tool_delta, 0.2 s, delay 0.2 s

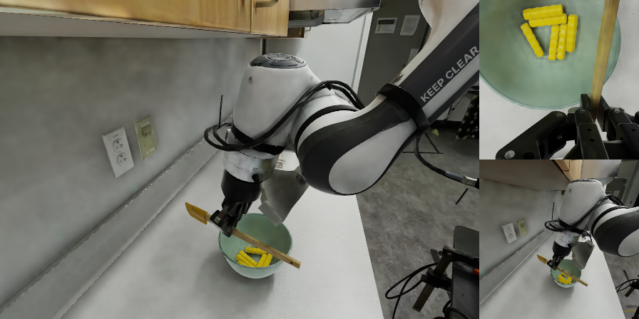R -26 353 373, -22 97 14, -56 -1 -83, 7. Camera 484, 0 45 89, 100 1 0

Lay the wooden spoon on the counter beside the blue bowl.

R500566514502496502493
